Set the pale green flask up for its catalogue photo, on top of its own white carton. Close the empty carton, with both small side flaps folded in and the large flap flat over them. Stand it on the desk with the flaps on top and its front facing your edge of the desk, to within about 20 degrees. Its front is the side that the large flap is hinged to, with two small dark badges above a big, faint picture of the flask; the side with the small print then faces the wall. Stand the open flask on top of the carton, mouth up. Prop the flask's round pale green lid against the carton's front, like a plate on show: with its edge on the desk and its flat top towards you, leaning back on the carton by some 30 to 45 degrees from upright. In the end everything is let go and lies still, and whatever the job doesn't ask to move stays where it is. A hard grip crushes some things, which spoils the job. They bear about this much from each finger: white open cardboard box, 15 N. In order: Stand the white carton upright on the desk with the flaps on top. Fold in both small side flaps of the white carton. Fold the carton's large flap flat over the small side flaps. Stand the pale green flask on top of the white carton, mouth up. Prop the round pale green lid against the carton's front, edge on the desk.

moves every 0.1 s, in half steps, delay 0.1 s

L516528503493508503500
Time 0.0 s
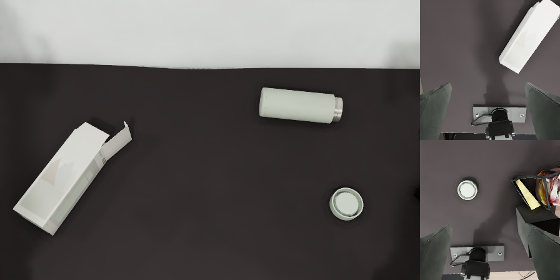C565 R589641319502589546600499499087 L411639318500587549600499502088

L530556505485516503500
L549588509479528506500
L559604510476536510500
L563616511472540511500
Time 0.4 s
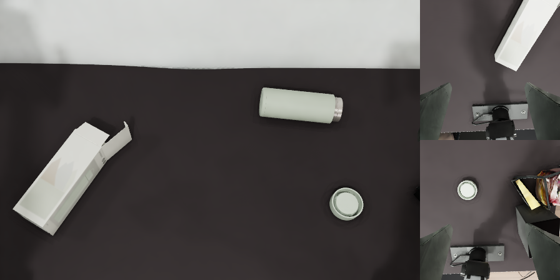C565 R589641319502589546600499499087 L417650319504592540600499492088

L563618511469540513500
L561622513469540513500
L561624513469542513500
L553610511472538511500
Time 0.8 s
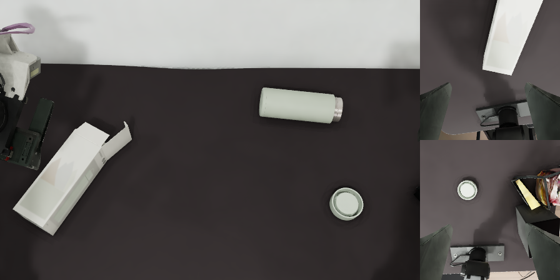C565 R589641319502589546600499499087 L429670320507597521595500470088

L547598510476534510500
L535574510483528507500
L529556507487522506500
L515532507493514505500
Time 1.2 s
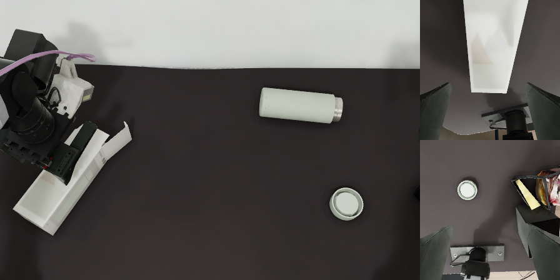C565 R589641319502589546600499499087 L437686321505600506589499454088

L507516505497508504500
L501506504
L501504504
L503504505
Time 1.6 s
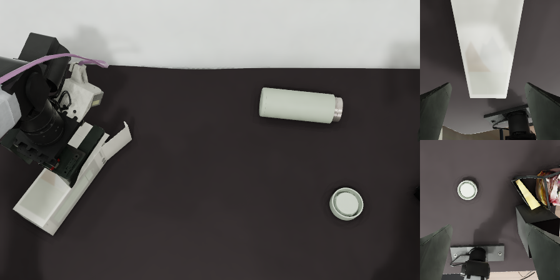C565 R589641319502589546600499499087 L438688322504600504587499452088

L503504505
L503504505
L502504502
hold
hold
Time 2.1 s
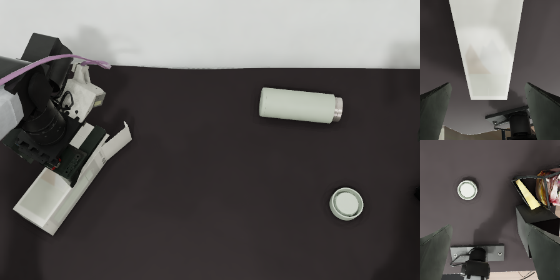C565 R589641319502589546600499499087 L438689322503600504587499450088

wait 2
L500524498
L498546498
L497538491
L499536494
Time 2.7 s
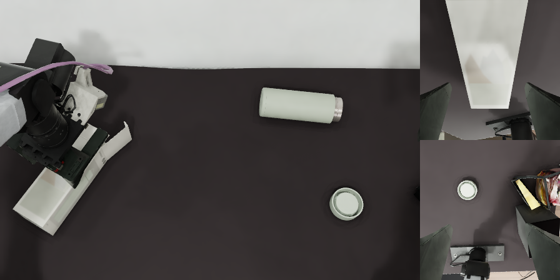C565 R589641319502589546600499499087 L438693322503600505587500450088

L502534500
L500538500
L499536496
L500524498
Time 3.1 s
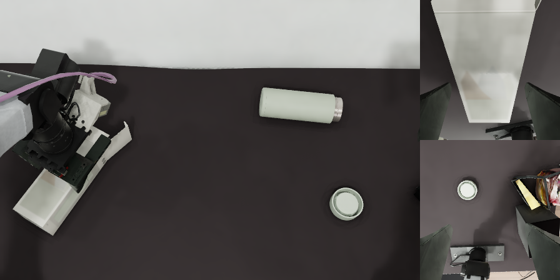C565 R589641319502589546600499499087 L438699323503600505587500450088

L500518498
L500516500
L500518500
L500518500
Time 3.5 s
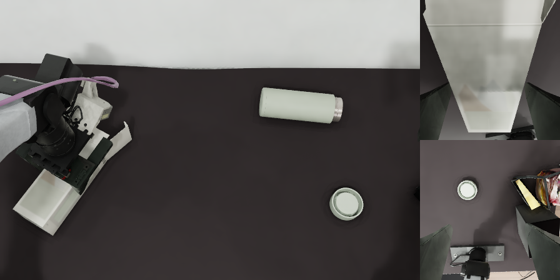C565 R589641319502589546600499499087 L439703323503600505587499450088

L500518500
L500516500
L500510498
L500504498
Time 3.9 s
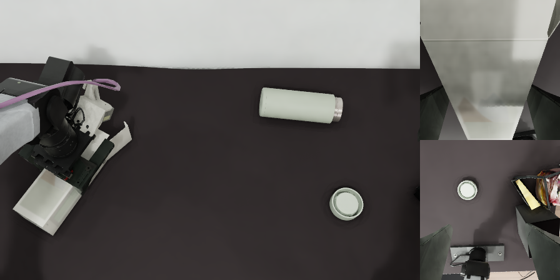C565 R589641319502589546600499499087 L439705324503600504587499450088

hold
hold
L500502498500498500495
L500502498500498498495
L500500498500498500492
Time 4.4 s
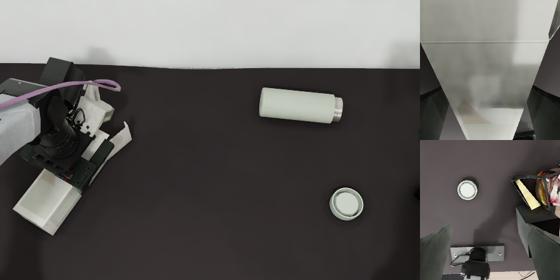C565 R589641319502589546600499499087 L439706324503600504587499450085

L500500498500498500492
L500498500500500500492
L500498500500500500492
L500498500500500500492
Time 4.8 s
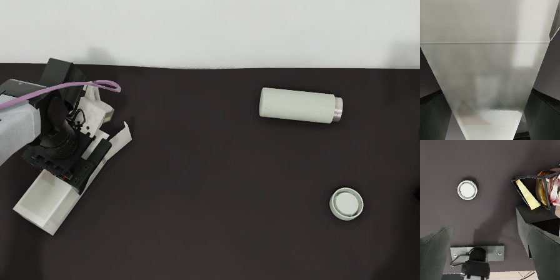C565 R589641319502589546600499499087 L439706324503600504587499450074

L500498500500500500492
L500498500500500500492
L500498500500500500492
L500498500500500500495
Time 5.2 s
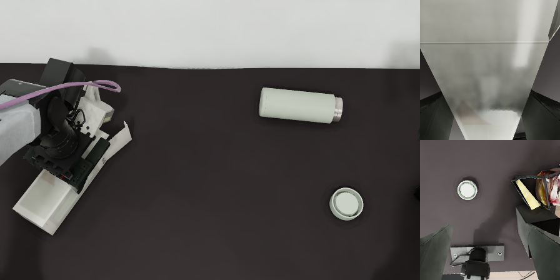C565 R589641319502589546600499499087 L439706324503600504587499450068

L500498500500500500495
L500472500500500498506
L502446500
L525418521521508494500
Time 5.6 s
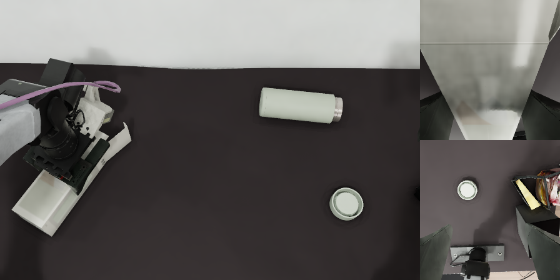C565 R589641319502589546600499499087 L438705322502600501587498450068

L550396551547518486500
L572396561566526481500
L580406563573532478500
L577430548566534481500
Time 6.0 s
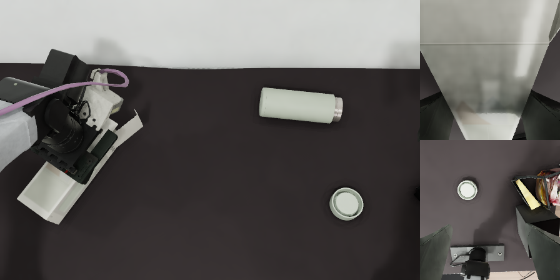C565 R589641319502589546600499499087 L446694328509597522582505443068

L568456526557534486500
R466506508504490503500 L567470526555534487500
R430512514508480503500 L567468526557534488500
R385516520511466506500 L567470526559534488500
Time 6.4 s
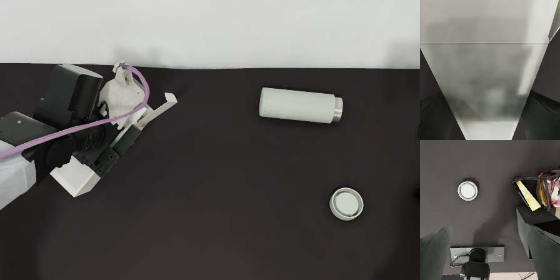C565 R587642321500589546600499502087 L460687336526581553572520434068

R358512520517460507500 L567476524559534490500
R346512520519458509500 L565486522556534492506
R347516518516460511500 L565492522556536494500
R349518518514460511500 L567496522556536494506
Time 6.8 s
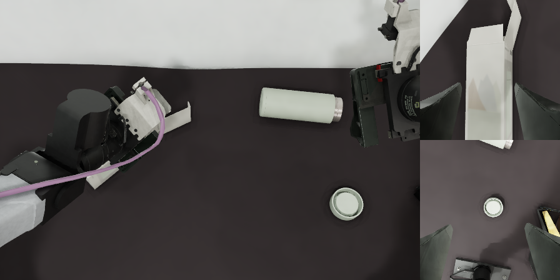C565 R563646326485584552596500528087 L473683343544554572564538433062

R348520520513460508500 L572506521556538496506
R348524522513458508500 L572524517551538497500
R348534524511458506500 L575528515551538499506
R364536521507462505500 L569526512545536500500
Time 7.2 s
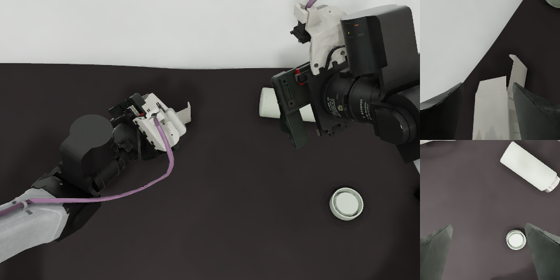C565 R537648332467576556586501551087 L485679349560520578558556441058

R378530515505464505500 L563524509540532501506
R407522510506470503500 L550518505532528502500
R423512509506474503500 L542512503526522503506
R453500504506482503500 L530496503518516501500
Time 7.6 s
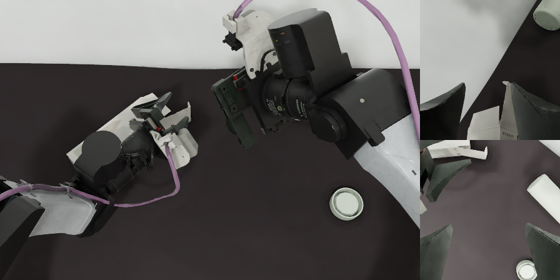C565 R519654335456574551576500565087 L493684352570502571552567447054

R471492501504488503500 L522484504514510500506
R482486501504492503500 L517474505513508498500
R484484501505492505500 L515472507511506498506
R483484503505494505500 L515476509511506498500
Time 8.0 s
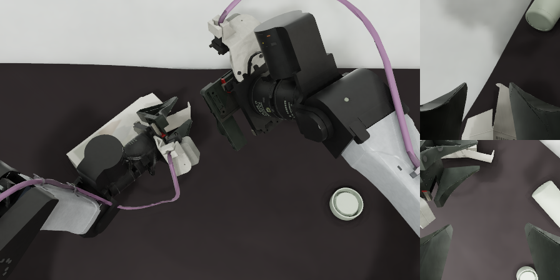C565 R516656335455574550574500567087 L495685351573501569549569447049

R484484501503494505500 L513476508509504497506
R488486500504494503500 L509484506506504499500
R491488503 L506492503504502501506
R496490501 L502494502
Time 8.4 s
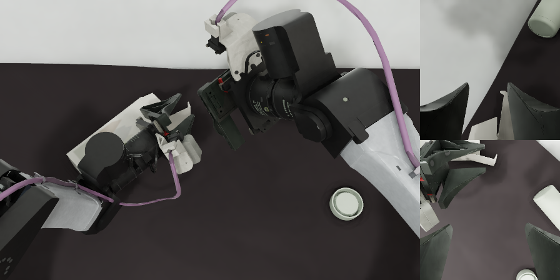C565 R514655335452573549572500569087 L497683352574498567549570448045

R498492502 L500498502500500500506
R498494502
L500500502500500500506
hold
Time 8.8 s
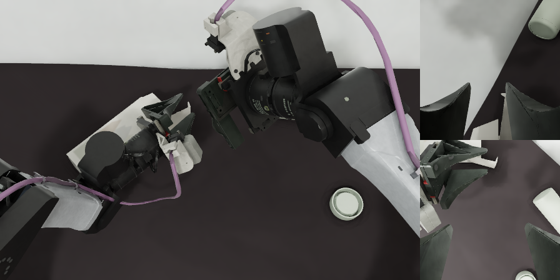C565 R514654335452572550572500570087 L497682352575498567548571448041

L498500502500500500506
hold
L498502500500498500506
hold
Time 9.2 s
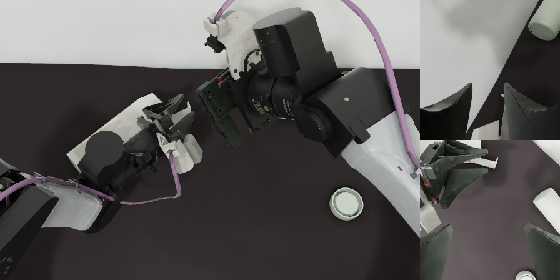C565 R514654335452572550572500570087 L497682352575497566548571448037

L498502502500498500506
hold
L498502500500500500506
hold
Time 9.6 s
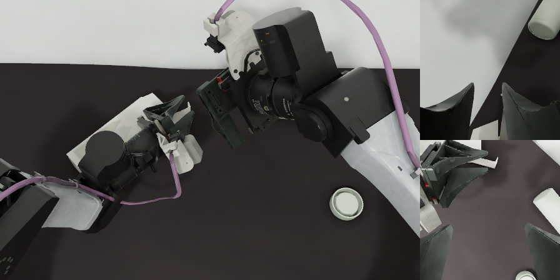C565 R514654335452572550571500570087 L497683352575498566548571448033

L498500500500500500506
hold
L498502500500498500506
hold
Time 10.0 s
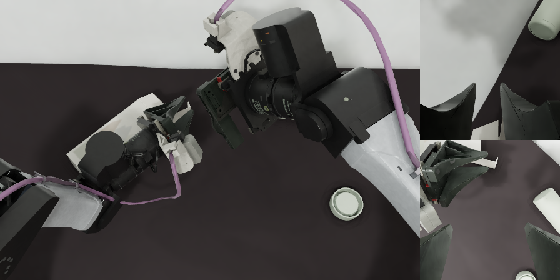C565 R514654335452572550571500570087 L497682352575497566548571449028

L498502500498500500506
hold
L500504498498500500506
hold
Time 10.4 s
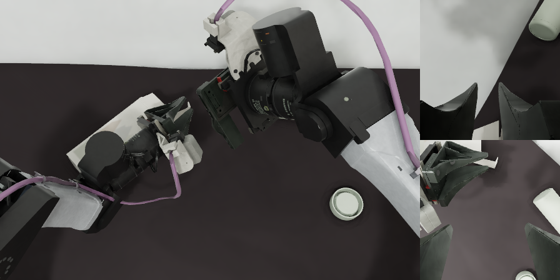C565 R514654335452572550571500570087 L497682352575497566548571449024

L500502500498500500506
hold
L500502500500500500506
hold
